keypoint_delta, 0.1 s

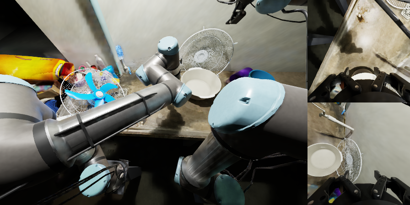R 377 252 675, 0 78 62, 6 -62 78, 88. L 111 525 414, 23 97 12, -49 0 87, 87. Camera 772, -4 86 51, 100 5 0

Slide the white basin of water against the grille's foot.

R500490489499498503497503496 L500500499498501505502500497
